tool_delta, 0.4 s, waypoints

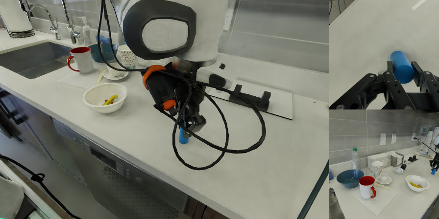R 60 335 330, 0 100 0, -33 0 94, 30. Camera 383, 1 63 78, 100 -1 0

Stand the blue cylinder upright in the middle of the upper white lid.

R501531476500500500470
